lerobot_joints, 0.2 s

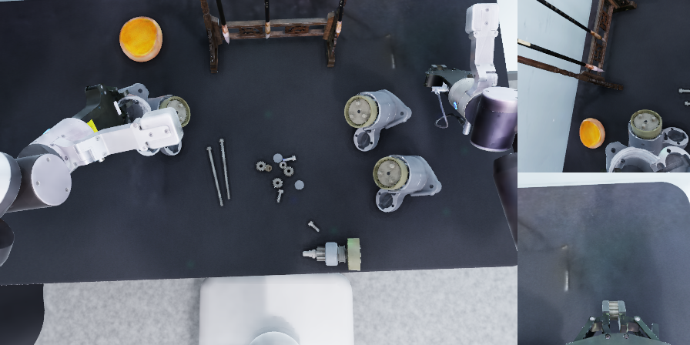R joints 46 35 -43 -60 64 44 -17, 650 -306 60, 64 2 -77, 3 -100 0, 10. L joints -52 65 52 -113 0 49 -46, 512 268 230, 65 -12 -75, -75 -26 -61, 9. Camera 294 10 868, 16 5 -99, 4 -100 -4
{"right_j1.pos": 46.1, "right_j2.pos": 35.1, "right_j3.pos": -43.4, "right_j4.pos": -60.2, "right_j5.pos": 63.7, "right_j6.pos": 44.2, "right_j7.pos": -16.7, "right_grip.pos": 15, "left_j1.pos": -52.0, "left_j2.pos": 64.7, "left_j3.pos": 52.1, "left_j4.pos": -112.9, "left_j5.pos": 0.4, "left_j6.pos": 49.4, "left_j7.pos": -45.6, "left_grip.pos": 13}

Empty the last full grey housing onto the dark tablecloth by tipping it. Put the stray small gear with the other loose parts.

{"right_j1.pos": 46.1, "right_j2.pos": 35.1, "right_j3.pos": -43.4, "right_j4.pos": -60.2, "right_j5.pos": 63.7, "right_j6.pos": 44.2, "right_j7.pos": -16.7, "right_grip.pos": 0, "left_j1.pos": -59.1, "left_j2.pos": 64.0, "left_j3.pos": 58.4, "left_j4.pos": -107.7, "left_j5.pos": 7.0, "left_j6.pos": 47.4, "left_j7.pos": -56.5, "left_grip.pos": 0}
